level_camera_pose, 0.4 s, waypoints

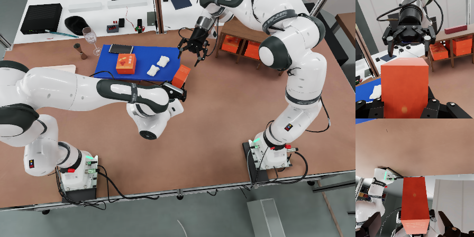R 27 805 699, -45 46 -77, 90 20 -40, 88. L -14 822 590, 33 28 90, 89 22 -40, 50. Camera 1136, -2 90 43, 100 2 0
R507701425455546423590520460088 L497705398533528590589522460050

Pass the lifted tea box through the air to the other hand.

R500705409455541421589522460089 L496705398534528590589522460011
